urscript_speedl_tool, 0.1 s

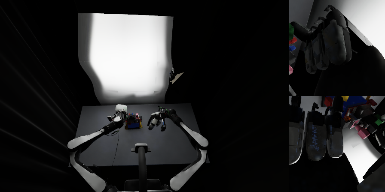R 70 1013 470, -80 35 -48, 9 -73 -67, 90, tips 24 135 75, 29 18 84, 25 75 10, 40 75 -2, 55 74 -17. L -153 1008 560, 49 87 7, -11 -2 99, 18, tips 35 -95 68, 35 -49 70, 16 -73 11, 30 -72 -4, 44 -72 -18. Camera 1192, 2 79 62, 100 -3 0

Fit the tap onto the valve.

speedl(in_tool([0.000, 0.000, 0.000, 0.00, 0.00, 0.00]), a=5) # right
rq_move(0) # right
set_thumb([0.000, 0.000, 0.000]) # right
set_index([0.000, 0.000, 0.000]) # right
set_middle([0.000, 0.000, 0.000]) # right
set_ring([0.000, 0.000, 0.000]) # right
set_little([0.000, 0.000, 0.000]) # right
speedl(in_tool([-0.012, -0.003, 0.006, -0.09, 0.05, -0.06]), a=5) # left
rq_move(255) # left
set_thumb([0.000, 0.000, 0.000]) # left
set_index([0.000, 0.000, 0.000]) # left
set_middle([0.000, 0.000, 0.000]) # left
set_ring([0.000, 0.000, 0.000]) # left
set_little([0.000, 0.000, 0.000]) # left
